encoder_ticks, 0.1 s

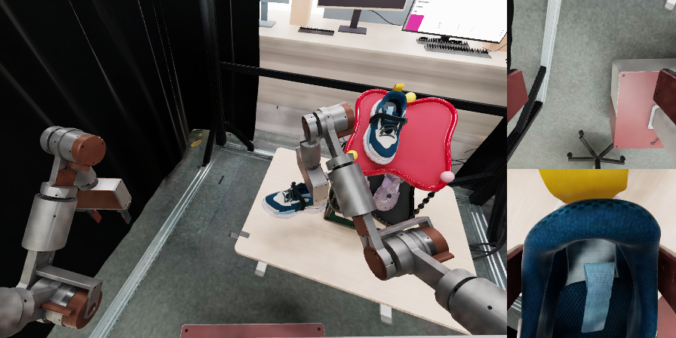R joints 147 -101 -103 -63 -9 117 91, 557 -200 198, 11 -21 -97, -98 -19 -7, 76. L joints -115 -87 105 -108 -11 133 -19, 465 423 198, -3 2 -100, -2 -100 -2, 84. Torso joints 0. Base. Camera 60 -2 830, 69 -1 -72, -1 -100 0
3721,901,877,1332,1943,3383,3088,76,735,1055,3245,822,1920,3560,1833,84,0,0,0,2048

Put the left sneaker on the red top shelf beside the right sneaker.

3742,923,860,1234,1981,3429,2978,36,735,1055,3245,822,1920,3560,1833,84,0,0,0,2048
